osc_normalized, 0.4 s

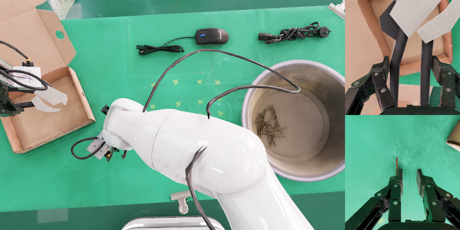R 388 140 16, 15 19 -97, 61 76 24, 22. L 430 372 177, 2 4 -100, -99 -12 -2, 64. Camera 252 -20 953, 16 0 -99, -2 -100 0

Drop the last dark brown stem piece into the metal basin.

[-0.179, -0.216, -0.012, -0.141, 0.118, 0.002, 0.56, 0.000, 0.000, 0.000, 0.000, 0.000, 0.000, 0.54]
